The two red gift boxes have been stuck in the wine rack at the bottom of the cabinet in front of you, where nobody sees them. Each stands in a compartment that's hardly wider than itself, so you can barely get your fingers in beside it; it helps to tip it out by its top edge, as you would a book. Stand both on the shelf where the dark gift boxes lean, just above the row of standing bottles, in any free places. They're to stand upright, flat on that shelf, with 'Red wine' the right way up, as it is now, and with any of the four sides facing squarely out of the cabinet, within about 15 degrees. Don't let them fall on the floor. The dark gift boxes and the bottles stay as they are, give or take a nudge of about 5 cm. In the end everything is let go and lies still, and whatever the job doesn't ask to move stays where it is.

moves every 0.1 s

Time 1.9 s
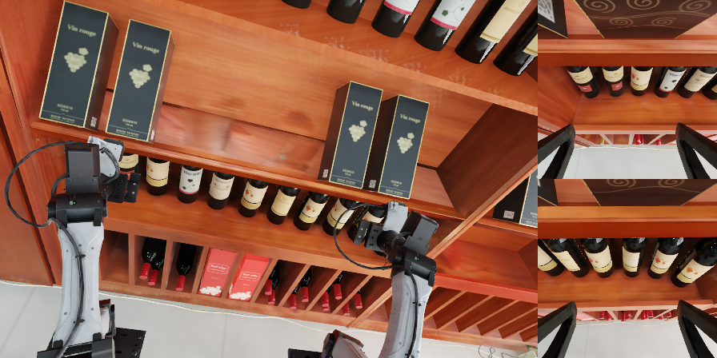C544 R625666392503555584600501496098 L451666396501553585600499500098

R489508500
R478517500502500500500
R471525499
R472525497502504501500
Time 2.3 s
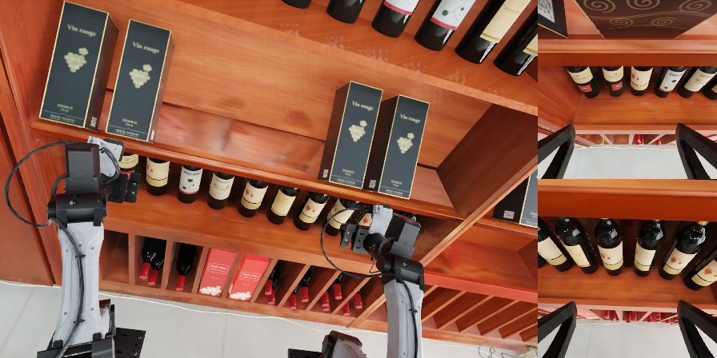C544 R615672393498554584600500502098 L451666396501553585600499500098

R474525498502506501500
R488517499501508501500
R490518499502509501500
R484518501504508501500
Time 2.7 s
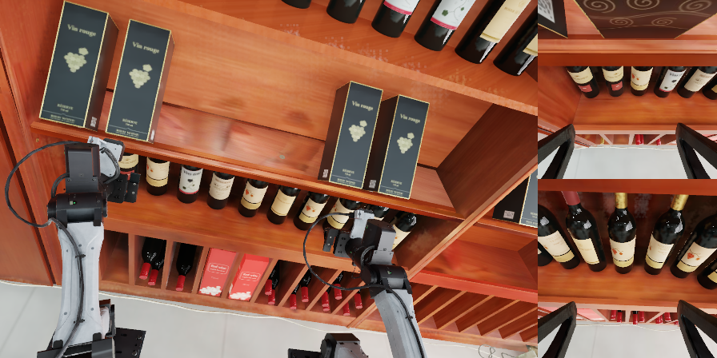C544 R608678393498553585600501502098 L451666396501553585600499500098

R476525499503506501500
R488517499502508501500
R490517500502509501500
R484518501504508501500
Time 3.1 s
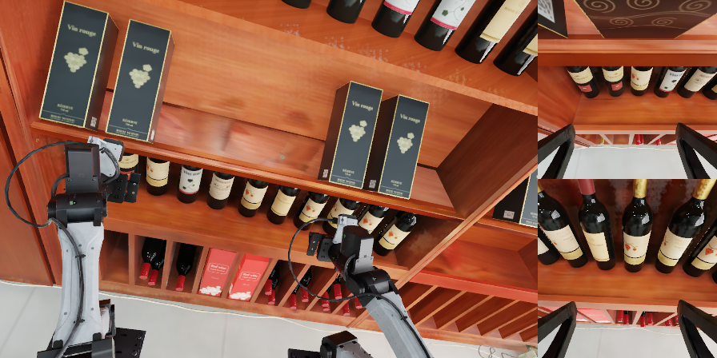C544 R597685392497549587600501503098 L451666396501553585600499500098

R476525500503506500500
R488520500501507500500
R490519501502508500500
R484519502504507501500
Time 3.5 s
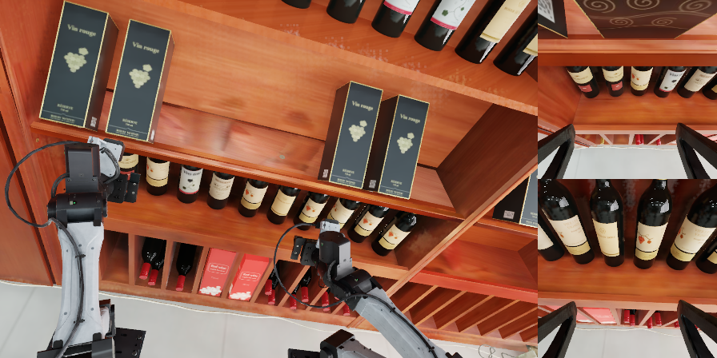C544 R588692392497548588600501502098 L451666396501553585600499500098

R476525500504506501500
R487521499502507500500
R489520499502507500500
R485520501504507501500
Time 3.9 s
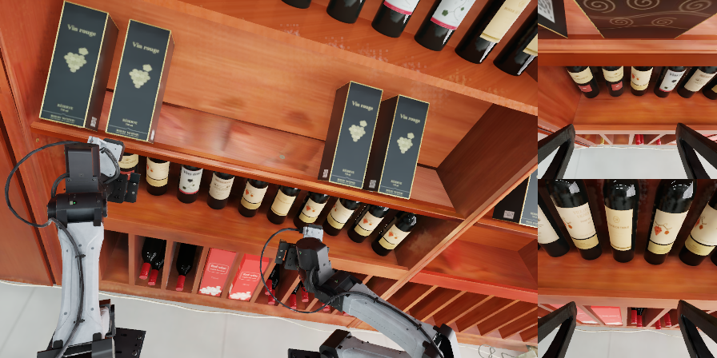C544 R581699392498547588600501502098 L451666396501553585600499500098

R478527500504505500500
R489522499503505499500
R490521499503505500500
R485521500504505501500
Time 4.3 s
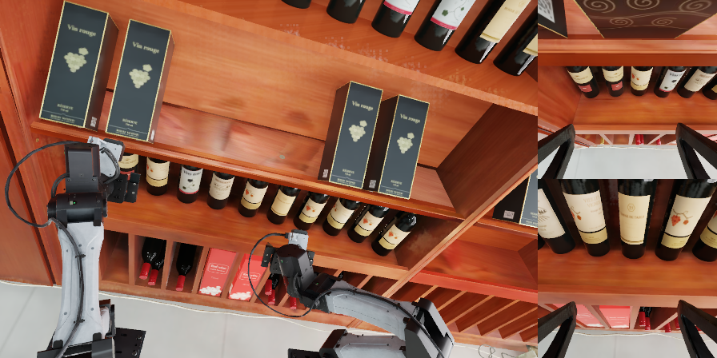C544 R573707393498545589600502501098 L451666396501553585600499500098

R479530499503504500500
R489523498502505499500
R490522498503505499500
R486523500505505501500
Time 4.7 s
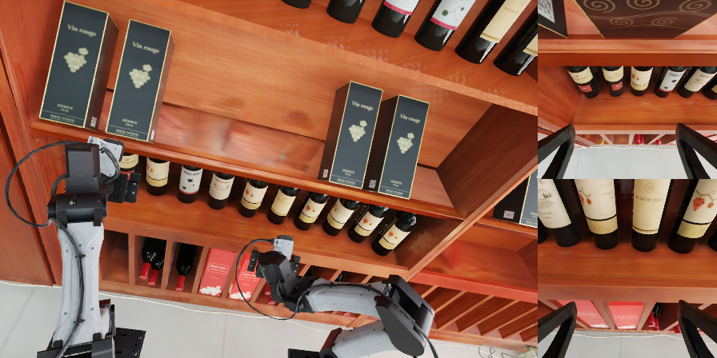C544 R564716393498543590600502501098 L451666396501553585600499500098

R482532499504504499500
R491524498503504498500
R491523498503504499500
R486523500505504501500
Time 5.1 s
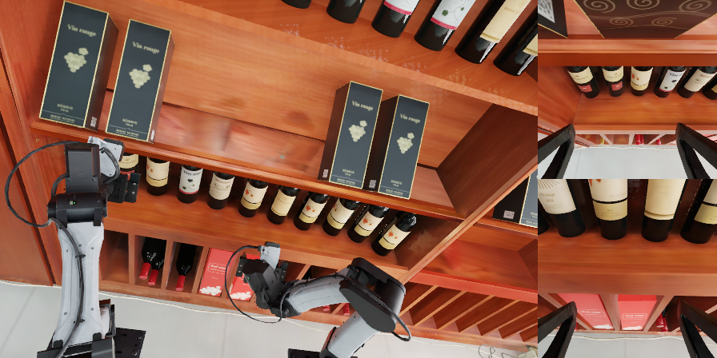C544 R558726393499541591600501500098 L451666396501553585600499500098

R482532499504503500500
R488519500504503500500
R485516502505503501500
R479517504506504503500
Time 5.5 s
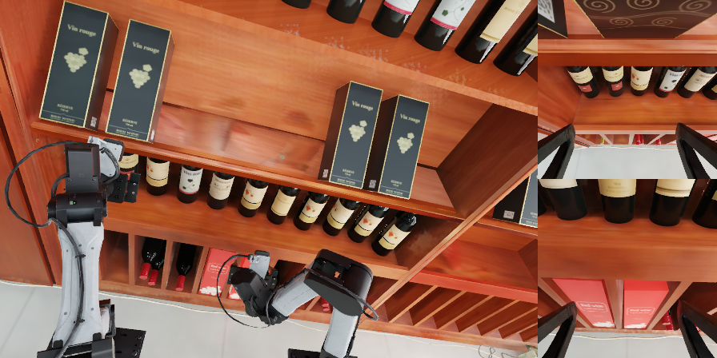C544 R554737392500540592600500500098 L451666396501553585600499500098

R476528503506503502500
R484518502505503502500
R486518502505503501500
R482521503506504502500
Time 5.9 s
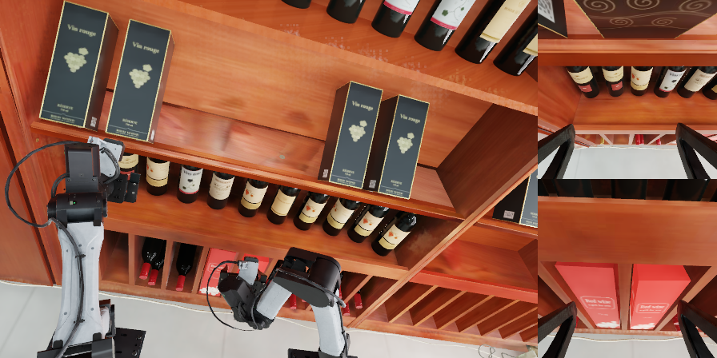C544 R548746392500537593600500500098 L451666396501553585600499500098

R477530502505503502500
R485520501504503501500
R487519501505503502500
R484523502506503503500
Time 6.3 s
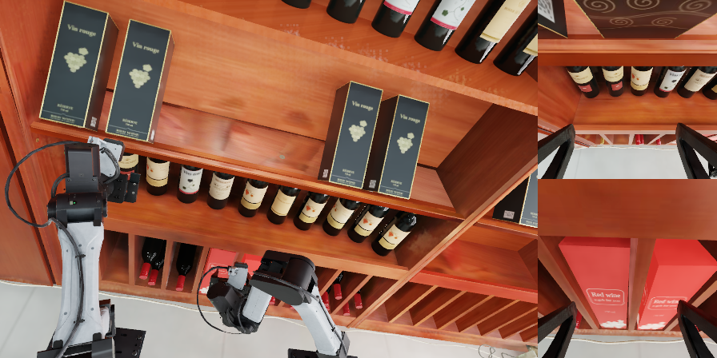C544 R543756393500535594600500500098 L451666396501553585600499500098

R482534501506503502500
R489523500505503501500
R491522501505503501500
R489525502506503502500
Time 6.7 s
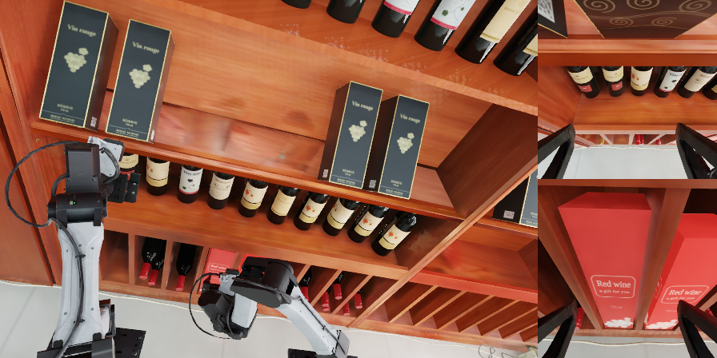C544 R539765393500533595600500500098 L451666396501553585600499500098

R488536501506502501500
R494526499504502499500
R497526500504502498500
R495528501506502500500
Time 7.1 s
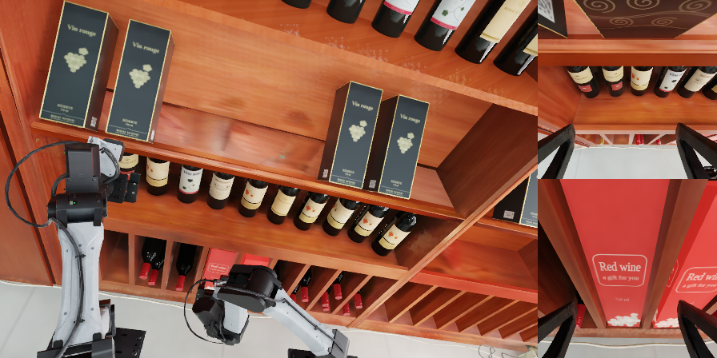C544 R535777393500529596600503499098 L451666396501553585600499500098

R497539501506502499500
R502529498504502496500
R502527500504502497500
R498527502506502499500
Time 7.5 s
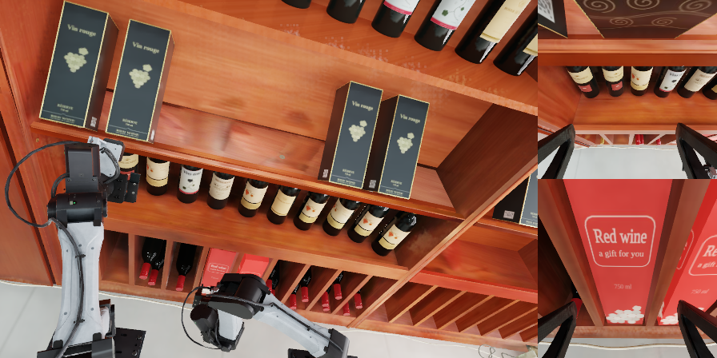C544 R534788394500526597600504499098 L451666396501553585600499500098

R500535502505501498500
R505529500504501496500
R505520506503502497500
R502513512503502498500
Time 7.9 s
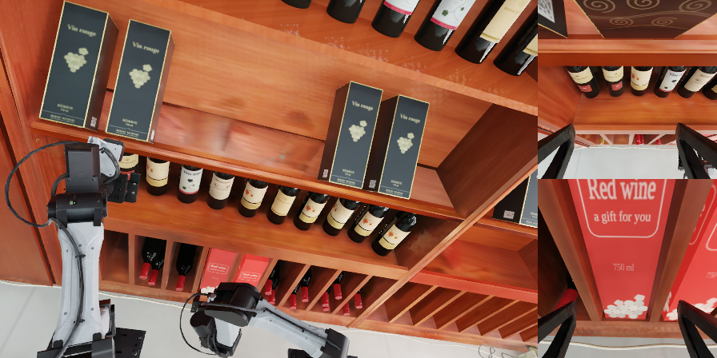C544 R534797394499523597600503500098 L451666396501553585600499500098

R501511515503502499500
R505512515502502498500
R505510511501501497500
R503507509
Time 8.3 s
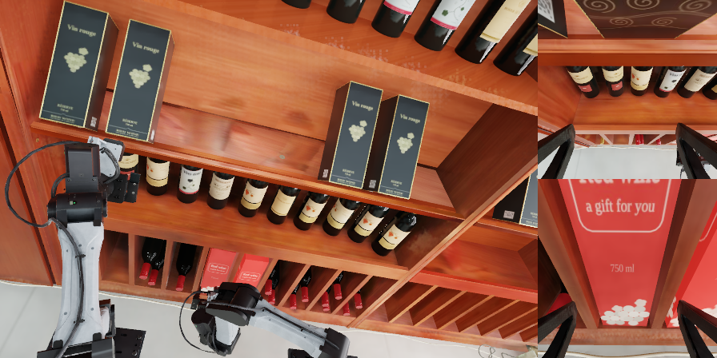C544 R535800398501521598600502499098 L451666396501553585600499500098

R501504509
R501504511
R502504511
R502504511
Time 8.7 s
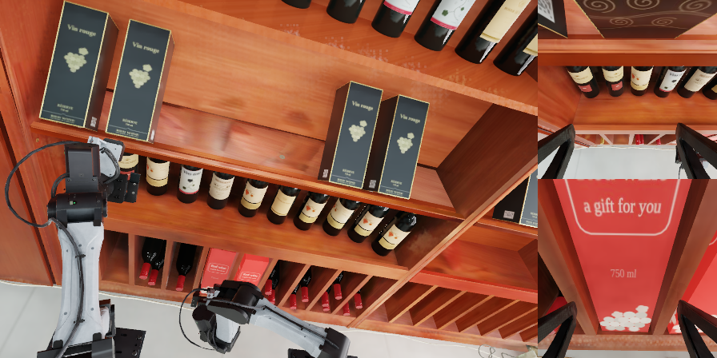C544 R534800400501521598600501499098 L451666396501553585600499500098

R502504509
R502503506
R501503504
R502503503
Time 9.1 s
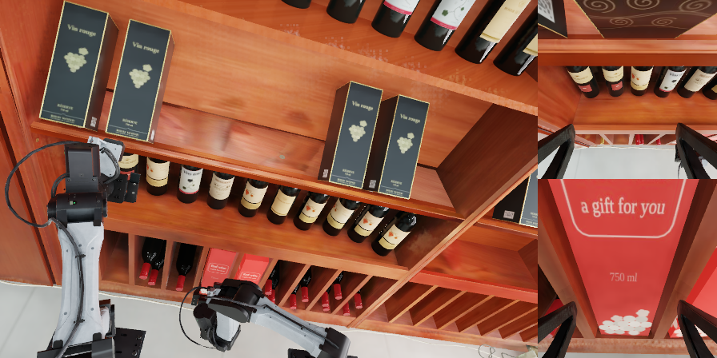C544 R534800402500521598600501499098 L451666396501553585600499500098

R502503503
R502503503
R502503502
R503502502
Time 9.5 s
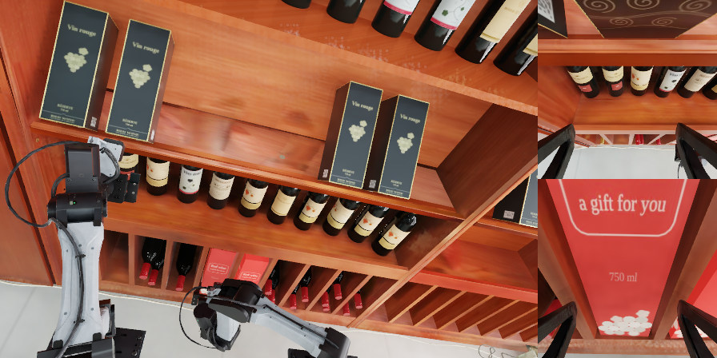C544 R534801402501521598600501499098 L451666396501553585600499500098

R502501501
hold
hold
hold
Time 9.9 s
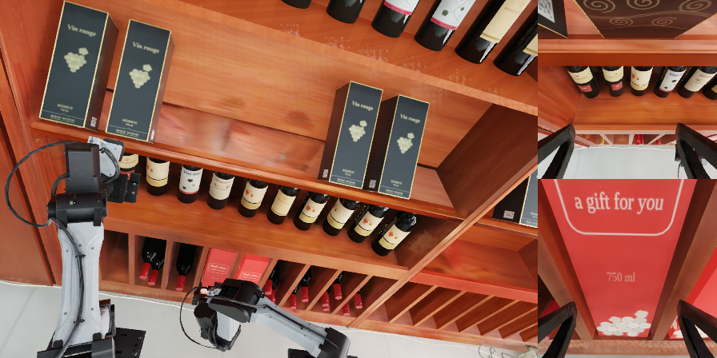C544 R535801403501521598600501499098 L451666396501553585600499500098

R497493498500500500487
R495485495500500500487
R496486498500500500494
R494485503
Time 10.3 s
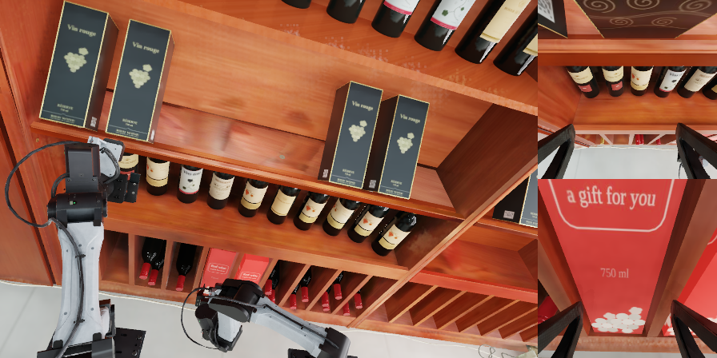C544 R536802402501522598600498499086 L451666396501553585600499500098

R491484507501501503500
R490484508501500503500
R490485508501500503500
R490485507501500503500
R489485506502500503500
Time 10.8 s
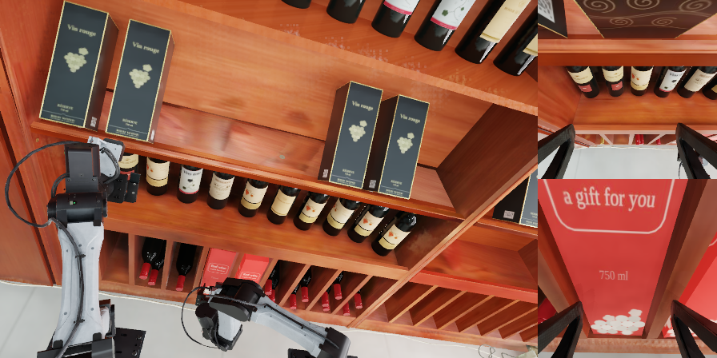C544 R537802402502522597600498499086 L451666396501553585600499500098

R489484505502500503500
R489485505502500503500
R489485505502500503500
R490486504501500503500
